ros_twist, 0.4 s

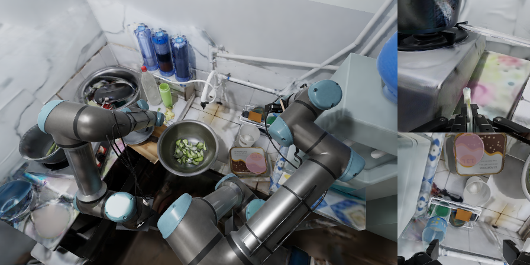R 370 -350 426, 47 -1 -88, 1 100 0, 88. L 451 555 48, -28 81 -51, 95 30 -4, 8. Camera -114 -50 1077, 49 3 -87, 6 -100 -1

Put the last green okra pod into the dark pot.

right_twist: {linear: {x: 0.000, y: 0.000, z: 0.000}, angular: {x: 0.00, y: 0.00, z: 0.00}}
right_gripper: {position: 0.088}
left_twist: {linear: {x: -0.003, y: -0.035, z: 0.046}, angular: {x: -0.16, y: -0.06, z: -0.10}}
left_gripper: {position: 0.009}
